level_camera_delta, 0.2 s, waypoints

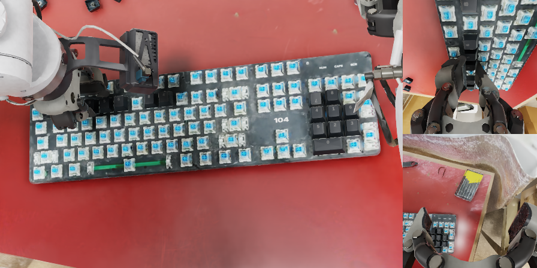R 71 654 345, -4 57 82, 100 -2 6, 121. L -329 806 294, -1 100 7, 3 7 -100, 13. Camera 848, -21 94 28, 98 22 0

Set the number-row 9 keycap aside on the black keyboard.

L501497501500500500493
